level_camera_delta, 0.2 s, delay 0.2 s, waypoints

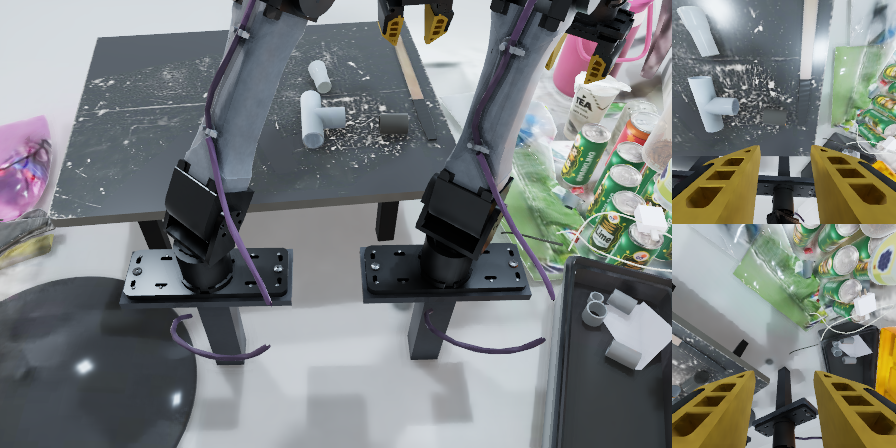R 334 454 667, 1 100 0, 81 -1 -59, 46. L 112 438 720, 0 100 0, 99 0 12, 40. Camera 586, 1 77 64, 100 -1 0

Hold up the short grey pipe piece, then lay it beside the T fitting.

done
